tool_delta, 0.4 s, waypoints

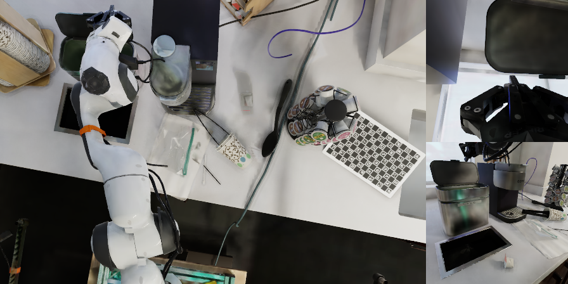R -292 1188 496, -4 61 79, -100 -1 -4, 0. Camera 1526, 1 100 9, 100 -1 0

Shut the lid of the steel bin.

R514510499499507498501
